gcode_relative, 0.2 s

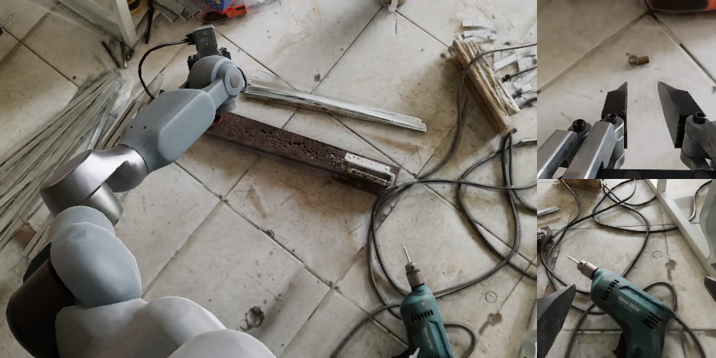R 301 -205 229, 80 14 -58, 16 -99 -3, 101. L 469 587 40, 30 49 -82, 85 -53 0, 25. Camera 110 35 1441, 17 17 -97, 70 -71 0

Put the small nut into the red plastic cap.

T2 G91 G1 X2.8 Y3.8 Z-1.8 A0.4 B-0.3 C0.3 S23.7
